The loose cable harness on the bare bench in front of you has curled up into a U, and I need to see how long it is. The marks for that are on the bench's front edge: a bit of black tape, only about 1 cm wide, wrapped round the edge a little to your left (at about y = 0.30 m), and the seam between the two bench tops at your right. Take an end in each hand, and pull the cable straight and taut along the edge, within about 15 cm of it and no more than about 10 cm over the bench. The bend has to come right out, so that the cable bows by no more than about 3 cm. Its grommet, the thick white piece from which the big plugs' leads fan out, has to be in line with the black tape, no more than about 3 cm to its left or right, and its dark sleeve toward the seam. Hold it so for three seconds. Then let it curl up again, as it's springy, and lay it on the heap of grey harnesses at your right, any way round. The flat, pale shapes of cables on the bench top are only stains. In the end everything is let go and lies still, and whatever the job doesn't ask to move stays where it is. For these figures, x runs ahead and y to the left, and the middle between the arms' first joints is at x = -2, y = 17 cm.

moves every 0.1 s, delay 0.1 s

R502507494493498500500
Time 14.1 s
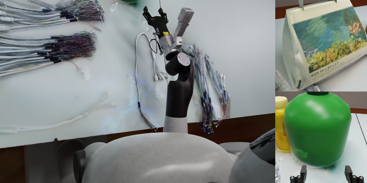C558 R598634363477524594597499524070e622632223 L459636348514558580598501481069e458619221

R504514488485495499500
R507512487484495498493
R508511487484496498493
R506512485484497497491
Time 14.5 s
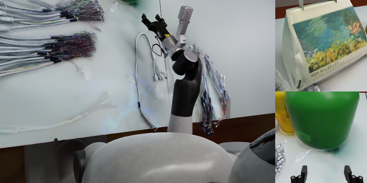C558 R599641357471544585595504530066e626631225 L459636348514558580598501481069e458619221

R506511484484498497494
R503512483484497497492
R503512483484497496494
R503512481484498495492
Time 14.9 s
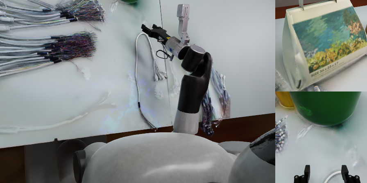C558 R601647349471566570594507532057e632629230 L459636348514558580598501481069e458619221

R502513481484498495495
R508520473480500491492e573451527
R510524467476501489494e565445532
R511525461474505488492e546454531
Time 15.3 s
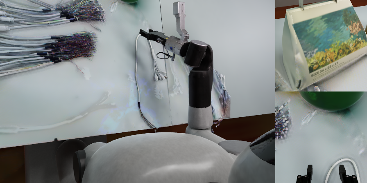C558 R599650344471576558594510533048e646621236 L459636348514558580598501481069e458619221

R513525458473508487494e526468528
R512524456473511487492e515475527
R509522456474512488495e513474529
R507520459476512489493e520459534
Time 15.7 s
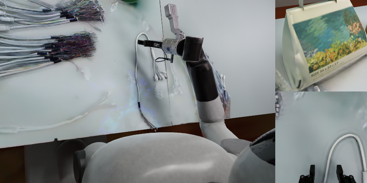C558 R600657334483590539597508522039e655611245 L459636348514558580598501481069e458619221

R507516467480511491495e521453534
R511507484489507492500
R507504494494504496494
R501505494495503498495
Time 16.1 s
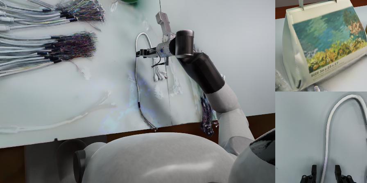C558 R601663322496598518600502508033e660598255 L459636348514558580598501481069e458619221

R502505494496503498500e502486510
R502504496497502499500
R502504497497502499500
R501504495496502499500
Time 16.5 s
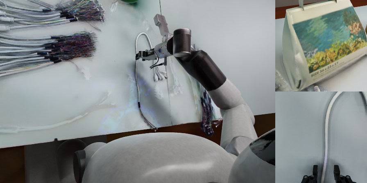C558 R602666319499599511600501504030e661593259 L459636348514558580598501481069e458619221

R499504495496502499500e500488509
R500503497498502499500e501487508
R502500501
R502499501
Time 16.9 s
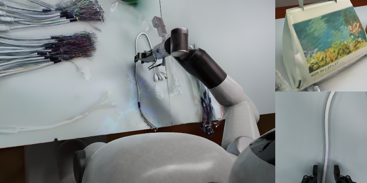C558 R601667317500600507600500502030e661590261 L459636348514558580598501481069e458619221

hold
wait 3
R500503501499499500500
R500506501
R500506501
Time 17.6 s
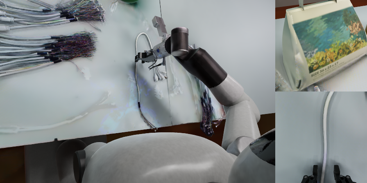C558 R602668317500600507600500502030e661590262 L459636348514558580598501481069e458619221

R500506501500499501500e501491504
R500508500e501489505
R504504503
R502505502
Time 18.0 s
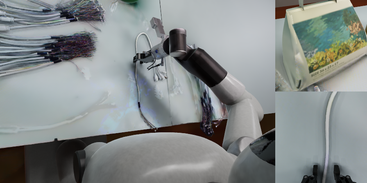C558 R601670317499600506600501503030e661588263 L459636348514558580598501481069e458619221

R501506501
R500506500
R499505499e499495504
R499505499e499494505
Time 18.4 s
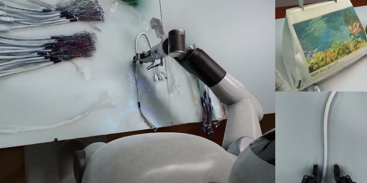C558 R602672318499600506600501503030e660588263 L459636348514558580598501481069e458619221

R501503502
R502504502
R501505501
R500505499
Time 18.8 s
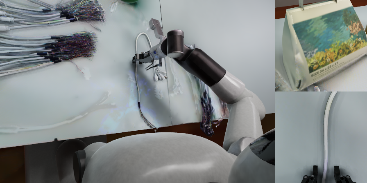C558 R602673318499600507600501503029e660586264 L459636348514558580598501481069e458619221

R500500500
hold
hold
hold
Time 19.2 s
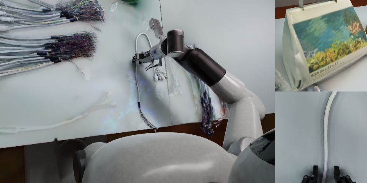C558 R602673318499600507600501503029e660586264 L459636348514558580598501481069e458619221

R500501500500500500471
R500501500501500500471
R500501500501500500484
R499501499500500500495
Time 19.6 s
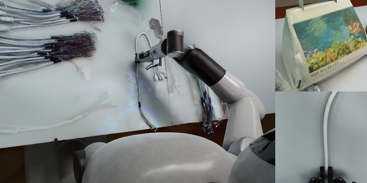C558 R602674319499600507600501503006e660586264 L459636348514558580598501481069e458619221

R500500500500500500495
R500500500500500500495
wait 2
R499499500500492500495 L508499494496506501500
R499498500499484499495 L515498489492513501500
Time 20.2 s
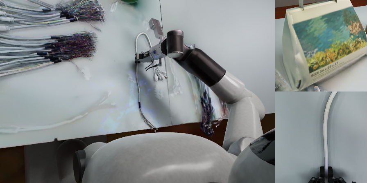C558 R601674318499600507600501506006e660586264 L460636347516559579598501480069e457618221

R499496500499481499495 L515495488492515503500
R498495502500481499495 L513497488492515504500
R498496502501482499495 L514498487492515504495
R498497502500482500495 L513497487492515505495
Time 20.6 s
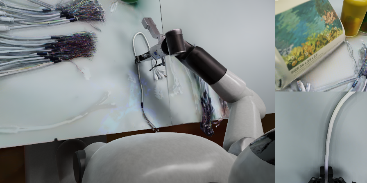C558 R601673318499600506595500533006e660585265 L468635342531568566591500458069e448610223

R497496500500481500495e499490506 L514498487492516505495
R497496502501482499495e499487507 L513498488493515506500
R499495502501481498495 L513498489494516506500
R497496501500481499495 L514497489495517506500
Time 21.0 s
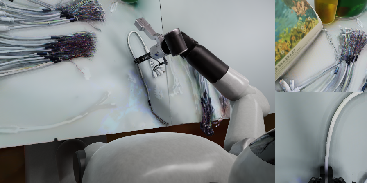C558 R600672318498600505582499558006e659582267 L475635336540578549578499438064e440599228

R496497500500481500495 L512498489495516507500
R498496503501481500495 L514498488496516507500e491474515
R497497500501482500495 L514499488497517507494e492474514
R496498498501482500495e496474511 L512499488497517508494
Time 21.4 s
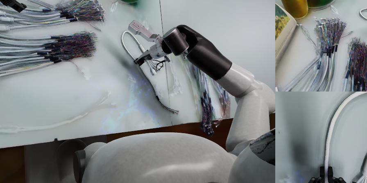C558 R599672317496600504560499580006e658575270 L483635330543585530558499418062e437590234

R496497497500481500495e494472512 L513500488498516508494
R498495500501481499495 L516500489499517508500
R496496497502482500495 L518500488499518508500e500480514
R496498494501482500495 L519500488500518507500e499478514
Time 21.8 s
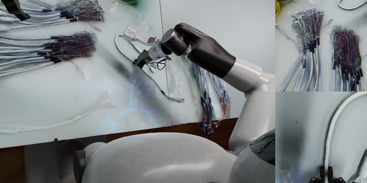C558 R598672315495600503539499592006e657568273 L488636325540590518539502408057e437585239

R496498493500481500495e494482506 L514500488501518508500
R496498494501481499495e494483506 L514501488501518508500
R496497494501481499495 L518501488502518507494
R495498491500482500495 L519501488502518506494e503485512
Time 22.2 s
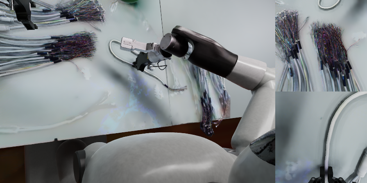C558 R596672312495600502512499599006e655562275 L494637320533594509513505401056e437579244

R496498491501481500495 L518501488501519506495e503482513
R496498490501481500495 L517501489502519506500
R496498488500481500495 L519501489502518505500
R496499488500481500495 L519502489502518505500
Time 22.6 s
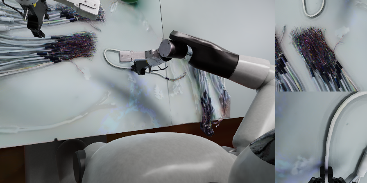C558 R595672307494600501485499599006e654558276 L502638315526596503486507401051e439573249

R496499486500481500495e503502498 L518501489502519505500
R495499484500481500495e505505496 L518501489502519504500
R494500480499482501495 L518501490502519504494
R495500480500481500495 L518502490503519504494e509485513
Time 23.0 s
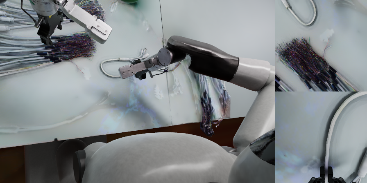C558 R593672301495600499457499590006e655558275 L509639311521598499459508409050e442569254

R497500479500481499495 L519502490503519503494
R496500478499481500495e505506496 L518502490503519503500
R496500479500482500495e508510494 L517502491502517503500
R496501480499486501495 L515502491502515502500e510482511
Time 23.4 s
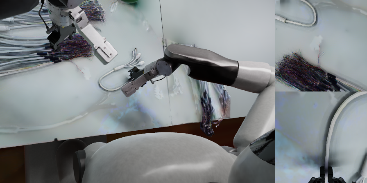C558 R592672291496600497431499573006e655557275 L517640306515599498434508425044e446565259

R496500483499488500495 L512501494502512501500e509478510
R499500488500491500495 L507500497502509502500
R498499490500492500495e505508496 L507500497501508501500
R499500492500494500495e506510495 L507501496501507501500
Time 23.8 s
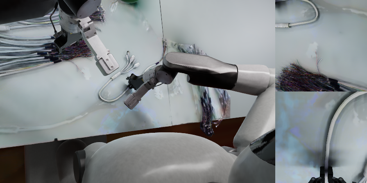C558 R592672286497600496422500563006e656558274 L521641305514599498425509435044e448560262

R497501491499495501495 L506501497501506501500e508482506
R498500492500495500495 L506500497501506501500e509477506
R498499493500495500495 L503499500501506502500
R498499494500495500495e503506497 L504500498500505501500
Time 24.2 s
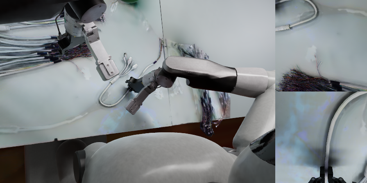C558 R591672282497600495417500556006e657561273 L523641303512599498419508443044e451555264

R499500497e503506497 L502500499
R499500497 Le502490501
Le502491501
hold
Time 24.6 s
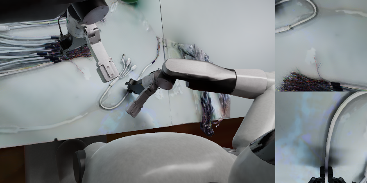C558 R591672281497600495416500554006e658562272 L524641303512599497418508444044e452553265

hold
hold
hold
hold
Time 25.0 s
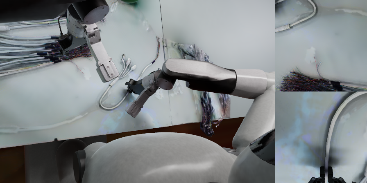C558 R591672281497600495416500554006e658562272 L524641303511599497417508444044e452553265

hold
hold
hold
hold
R500501501500500500521 L512503497500508500500
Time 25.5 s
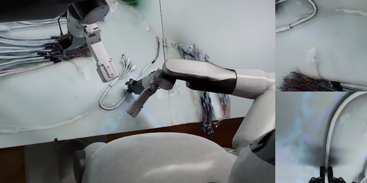C558 R591672281497600495416500554006e658562272 L524641303511599497417508444044e453553265

R500501501500500500521 L523506494500516500500
R500502501500500500517 L528509492500519501500
R500502500 L528510492500519502500e532490517
R507490507 L527510492499518502500e533487516
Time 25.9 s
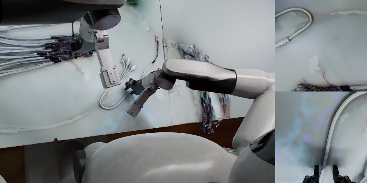C558 R591672281497600495416500554025e659562272 L533644301510599495407508464044e460553270

R514479514e515494485 L523508495500518502500
R512481514e514496486 L516506496500512501500
R515490517501504500500 L514507495500510501500
R521494522501504500500 L517508495500512501500e524493507
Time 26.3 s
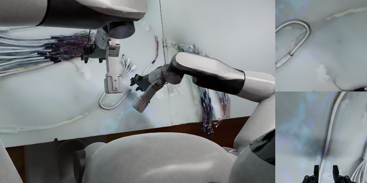C558 R596666287497600495416500555026e663560267 L542647299506600493401505487044e472550275

R523495526501505500500 L518508494500512501500e527491507
R525497525501505500500 L516507497501513502500
R526498526501505500500 L518508496501514501500
R525499525500505499500 L518509494500512501500
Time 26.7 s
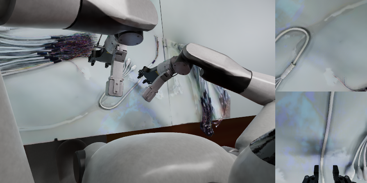C558 R605665297496600497419499559026e666559264 L550650297504600492400504506044e482549278

R524500525500505499500 L519510494500512501500
R525500526501505500500 L520510494500514501500
R523500524501505500500 L518510494500513501500
R523501524501504500500 L519511494500513501500
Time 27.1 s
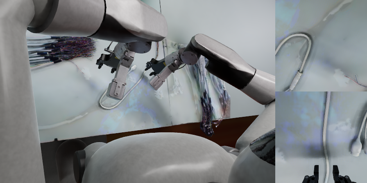C558 R615665307497600497423499564026e667558263 L558653296501600492403503525044e491552280

R524502526500504500500 L521512493500514501500
R521502521500504500500 L518511494500512500500
R519503519501503500500 L517512494500512500500e516519500
R518504518500503500500 L517512495500512501500e516522499
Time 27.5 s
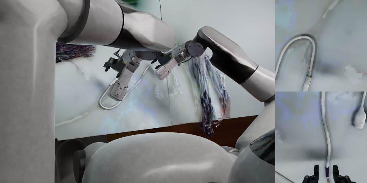C558 R623665317496600499426498567026e667559263 L565658294498600493410501543044e499556280

R517504517 L518511492499510501500
R511503511 L512507495500507500500
R504502504 L510507497500506500500
L509508497500506500500
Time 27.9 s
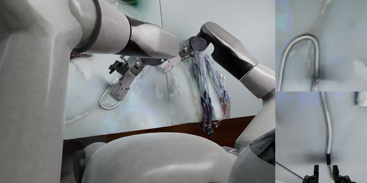C558 R628666321496600498427498569026e666559264 L570661293497600493415501553044e504562280

L509508496500506500500e506518498
L507507497500505501500e502523498
L508506496499503500500
L508506495499503499500
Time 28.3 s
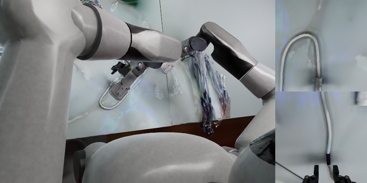C558 R628666322496600498427498569026e666559265 L573663292495600494420500560044e506569279

L507506496500504499500
L506505496500504500500
L505504496
L504503496
